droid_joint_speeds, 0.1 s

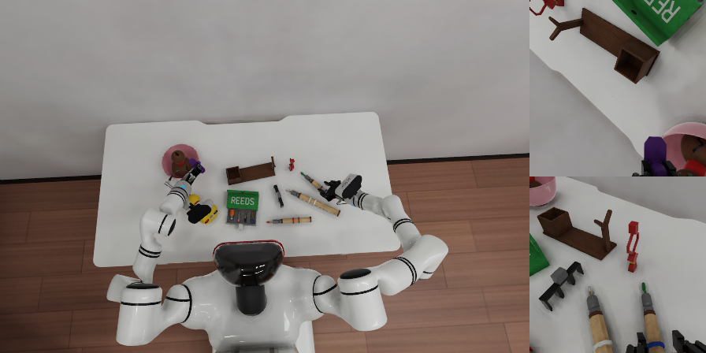R joints 15 77 -134 -57 -41 -35 84, 372 -287 52, 47 48 -74, 71 -71 -1, 34. L joints -7 -111 103 113 -14 -65 114, 437 195 182, 72 -16 -67, -36 75 -56, 19. Camera 42 -31 1300, 30 -2 -95, -6 -100 0

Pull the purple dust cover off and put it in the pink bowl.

[-0.01, 0.00, -0.01, -0.02, 0.00, 0.01, 0.01, 0.46, -0.42, -0.19, 0.51, -0.48, 1.12, -0.23, -0.58, 1.00]
